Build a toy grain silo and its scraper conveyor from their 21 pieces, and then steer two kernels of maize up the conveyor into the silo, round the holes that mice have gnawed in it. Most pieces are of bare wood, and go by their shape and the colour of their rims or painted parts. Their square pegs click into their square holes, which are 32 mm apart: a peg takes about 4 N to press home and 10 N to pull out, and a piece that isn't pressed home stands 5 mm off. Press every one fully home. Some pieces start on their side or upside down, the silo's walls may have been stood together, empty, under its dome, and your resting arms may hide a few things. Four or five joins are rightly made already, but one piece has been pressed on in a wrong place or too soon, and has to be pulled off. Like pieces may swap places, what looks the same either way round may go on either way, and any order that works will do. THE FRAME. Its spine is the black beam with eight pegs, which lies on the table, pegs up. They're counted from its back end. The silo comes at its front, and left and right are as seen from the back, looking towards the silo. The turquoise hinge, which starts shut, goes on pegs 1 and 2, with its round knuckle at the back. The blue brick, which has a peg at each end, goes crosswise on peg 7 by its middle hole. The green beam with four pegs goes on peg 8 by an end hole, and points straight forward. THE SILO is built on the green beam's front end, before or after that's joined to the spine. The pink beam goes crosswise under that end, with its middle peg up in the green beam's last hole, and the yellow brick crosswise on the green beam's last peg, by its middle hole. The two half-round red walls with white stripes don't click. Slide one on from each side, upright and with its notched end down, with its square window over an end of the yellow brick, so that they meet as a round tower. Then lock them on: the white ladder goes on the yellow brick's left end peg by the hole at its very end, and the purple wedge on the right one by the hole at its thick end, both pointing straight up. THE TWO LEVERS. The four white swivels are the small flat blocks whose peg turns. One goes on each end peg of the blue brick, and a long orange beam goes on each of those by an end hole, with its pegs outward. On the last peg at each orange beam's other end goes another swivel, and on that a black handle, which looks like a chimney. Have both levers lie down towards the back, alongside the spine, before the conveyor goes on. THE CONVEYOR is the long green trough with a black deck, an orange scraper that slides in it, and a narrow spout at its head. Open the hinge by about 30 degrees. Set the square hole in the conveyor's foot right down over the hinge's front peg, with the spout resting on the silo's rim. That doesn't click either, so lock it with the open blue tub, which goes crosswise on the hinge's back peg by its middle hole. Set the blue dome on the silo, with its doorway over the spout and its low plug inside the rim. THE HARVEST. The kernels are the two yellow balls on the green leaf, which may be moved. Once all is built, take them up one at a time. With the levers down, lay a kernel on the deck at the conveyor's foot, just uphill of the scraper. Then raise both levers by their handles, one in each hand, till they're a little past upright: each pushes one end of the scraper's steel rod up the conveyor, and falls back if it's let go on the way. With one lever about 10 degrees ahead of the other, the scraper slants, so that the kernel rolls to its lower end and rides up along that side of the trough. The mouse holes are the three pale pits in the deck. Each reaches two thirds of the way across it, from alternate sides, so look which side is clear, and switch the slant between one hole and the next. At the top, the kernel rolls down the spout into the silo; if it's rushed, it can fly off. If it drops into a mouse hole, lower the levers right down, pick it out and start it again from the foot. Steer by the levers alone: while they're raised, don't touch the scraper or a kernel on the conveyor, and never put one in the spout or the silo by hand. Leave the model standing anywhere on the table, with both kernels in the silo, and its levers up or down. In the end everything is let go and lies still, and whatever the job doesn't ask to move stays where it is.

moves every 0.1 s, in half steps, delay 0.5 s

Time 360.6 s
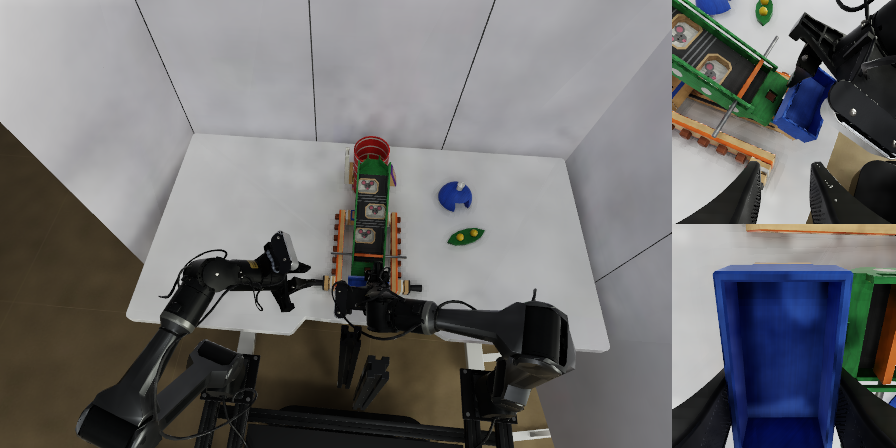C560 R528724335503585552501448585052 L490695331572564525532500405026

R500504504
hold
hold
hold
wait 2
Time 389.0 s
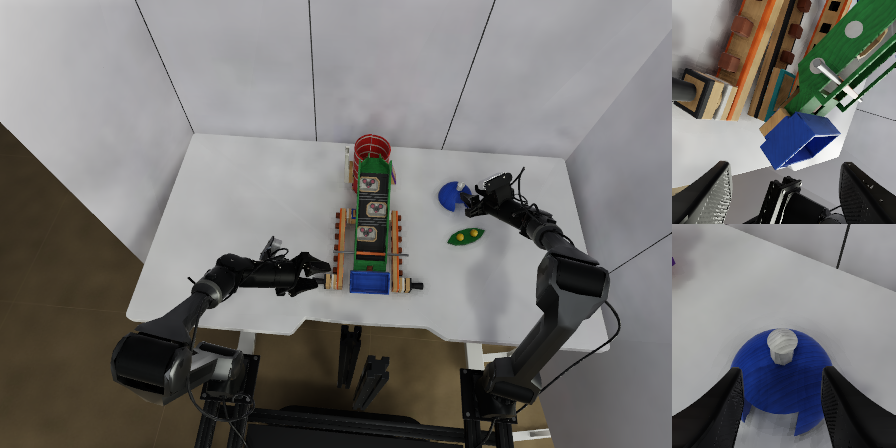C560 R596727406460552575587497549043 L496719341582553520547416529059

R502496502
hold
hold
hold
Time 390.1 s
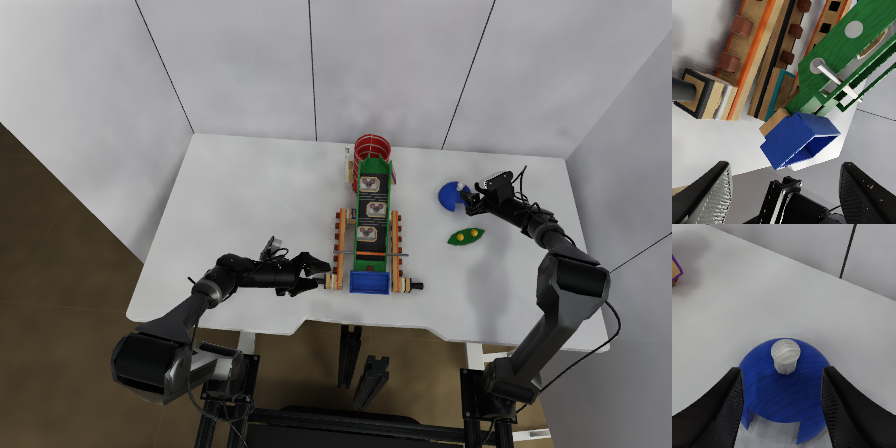C560 R595725407458550576587497550043 L496718341582553521547416528059

R493512517 L451374580619502540500
R497506510 L449370570619500546500
R498504506 L444370558614494550500
R498504504 L441370548610490554500
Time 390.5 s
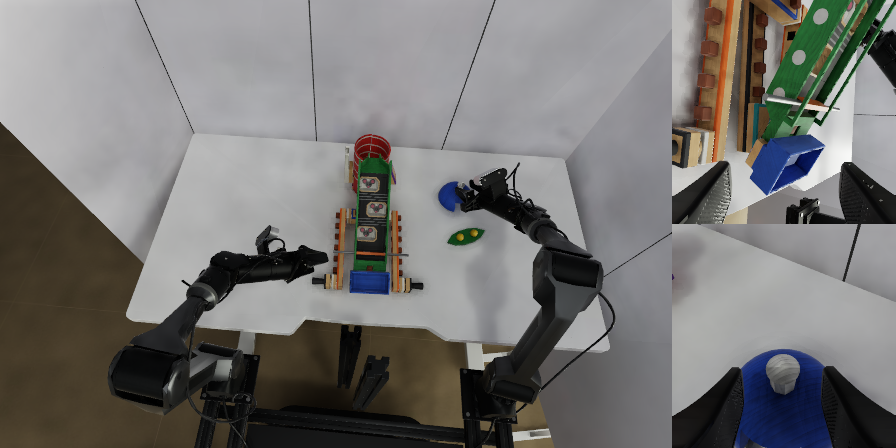C560 R593729412457549576587498550043 L493708350581546537554416488059

R498504502 L450392534587490546500
R498504502 L459414523567490537500
R500504502500502498460 L475448514538492521500
R500502500500502498460 L487470511519494509500
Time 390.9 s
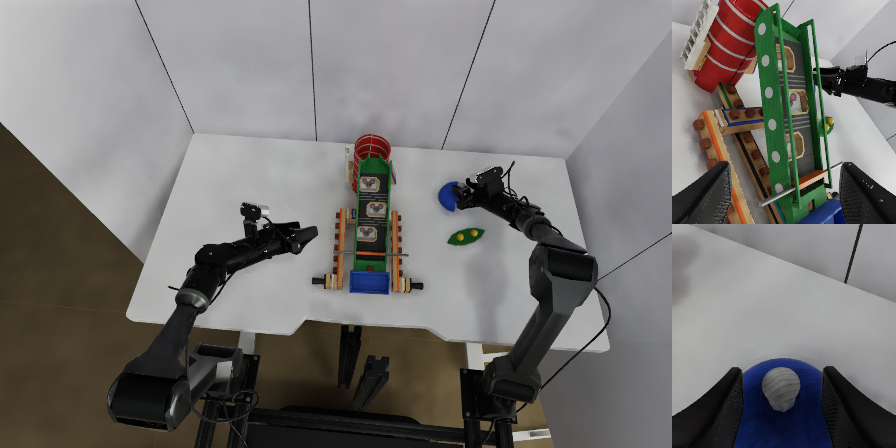C560 R592729414457549576587499549043 L486689361573531561567455442059

R500502500500500498471 L493484509508494501500
R500502500498500500480 L492488507504496500500
R502502498498500500480 L492488507
R502502500500500500480 L494490506
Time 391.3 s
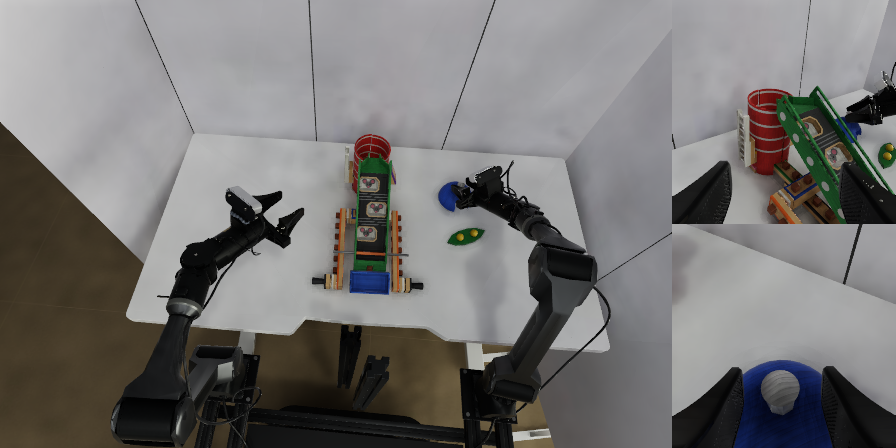C560 R592730415458549577587498549029 L480675365566519573574497433059

L496490504
L496494504
L498496502
hold
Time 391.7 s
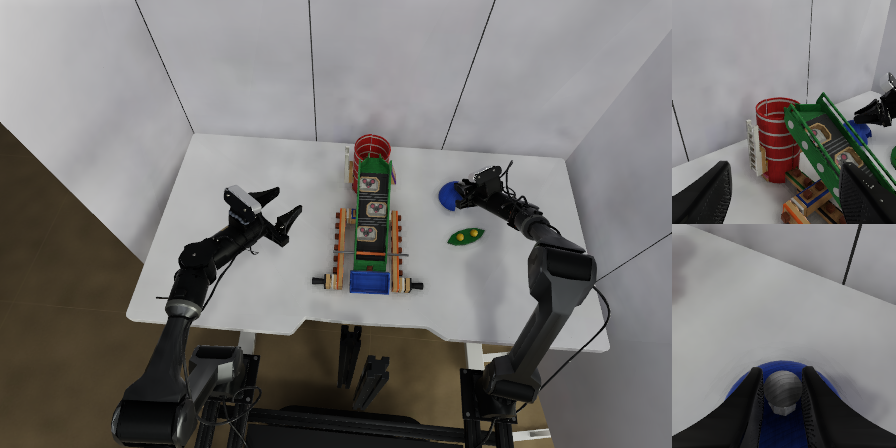C560 R592730415459549577587498549020 L479674366566518573575499434059

hold
hold
R500480498
R498460498
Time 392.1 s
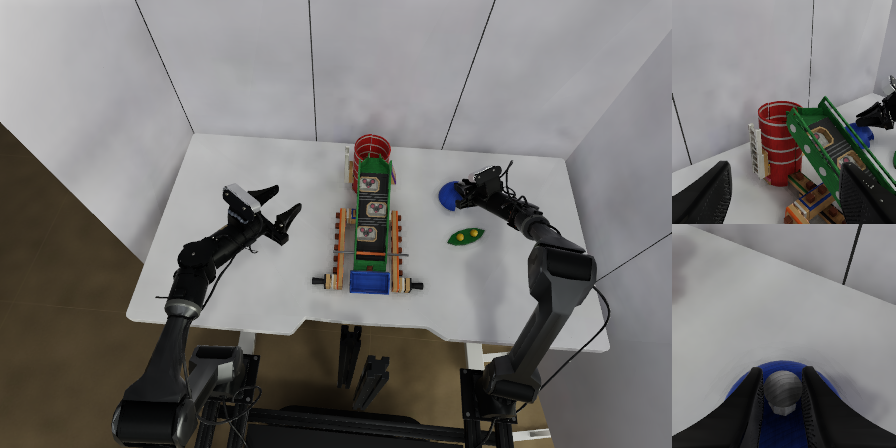C560 R592730415459549577587498549020 L479673366565517574575500434059

R496418522510506495490
R491376549522512492490
R483338577537520491490
R472320592545524491490
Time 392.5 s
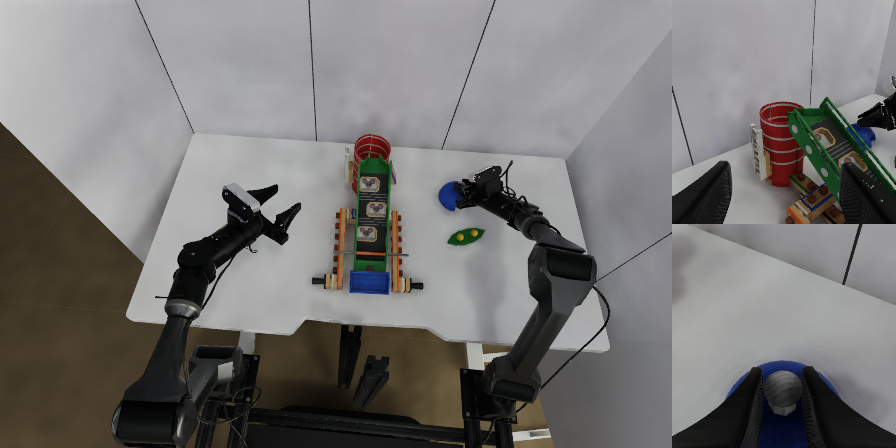C560 R592730415459549577587498549020 L479673366565517574575500434059

R462314589548530493490
R458312583546536495490
R436322563534540502490
R419332546525540508490
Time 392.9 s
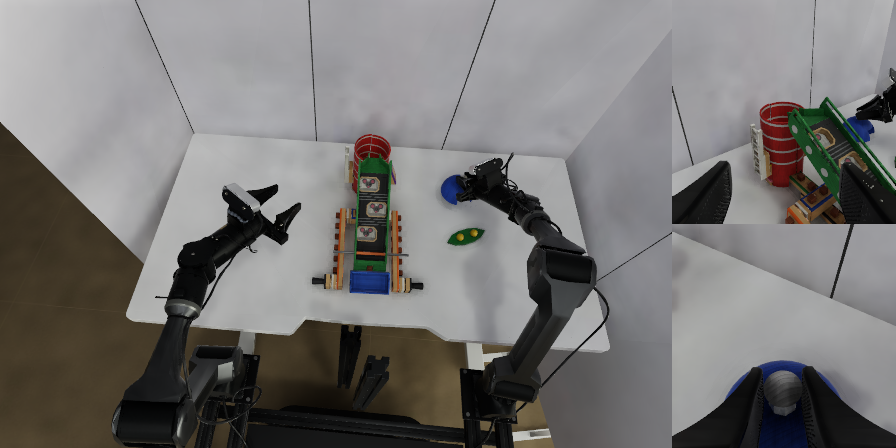C560 R591716423467545583590490542020 L479673366565517574575500434059

R385372512503530514490
R359408488485520517490
R341450461469502518490
R332474446463488519490
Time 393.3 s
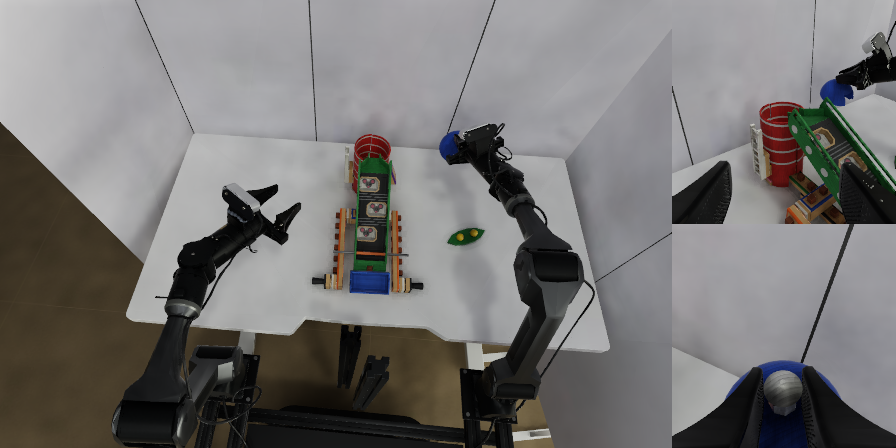C560 R582691437486526596596478520020 L479673366565517574575500434059

R337486439465476514490
R341492439469470512490
R379492458480474507490
R416490478490480505490
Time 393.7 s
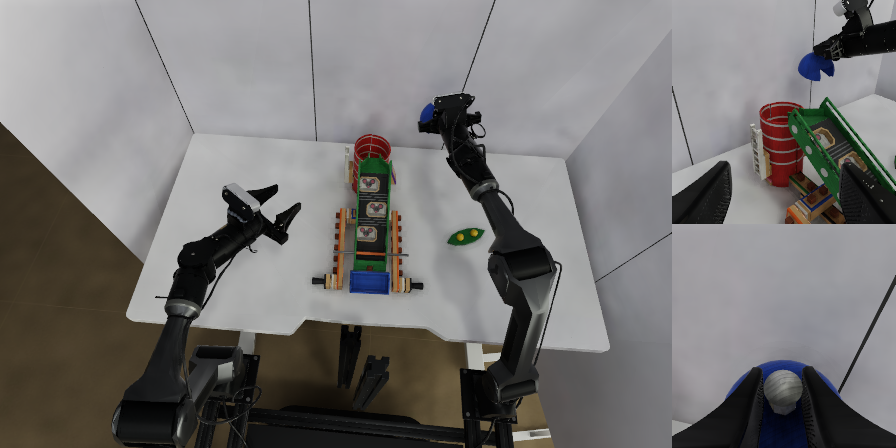C560 R562679438496531595599486509020 L479673366565517574575500434059

R455486491498488504490
R480484495504494504490
R488480497508496503490
R490476497510498503490
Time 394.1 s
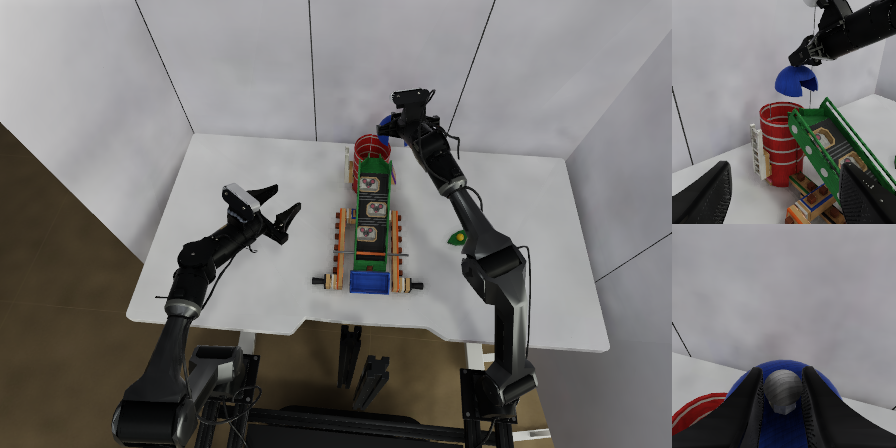C560 R536681429481550585597497524020 L479673366565517574575500434059

R494470496510498503490
R494470496510498503490
R494470496508498503490
R494470496508498503490
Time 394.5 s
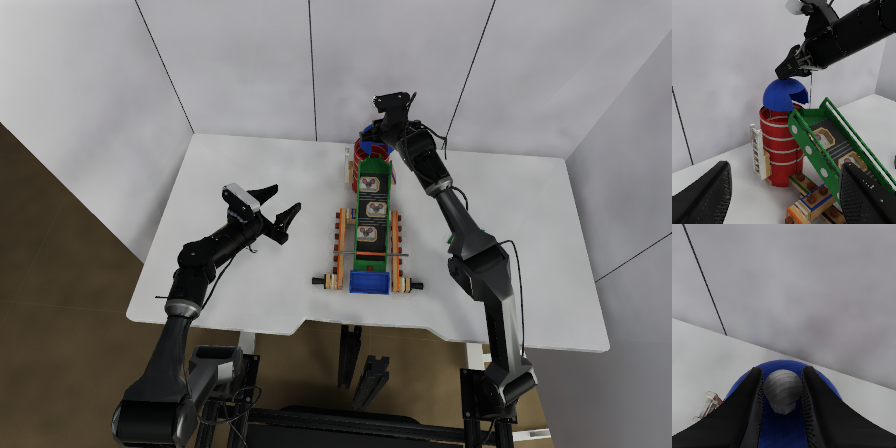C560 R530684428477554581596498528020 L479673366565517574575500434059

R494470496508498503490
R494470498508498503490
R494472498508498503490
R496474498508498503490
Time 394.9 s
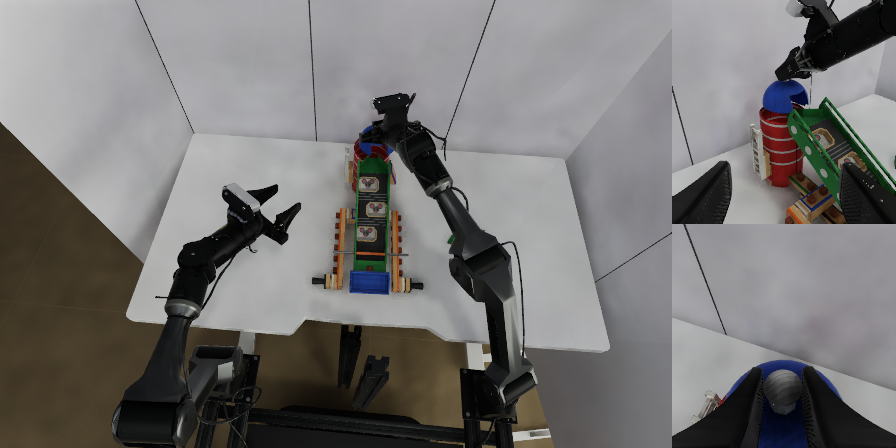C560 R530684428477553582596498529020 L479673366565517574575500434059

R496476498506500502490
R500482500
R502490500
R506500502
R506504502
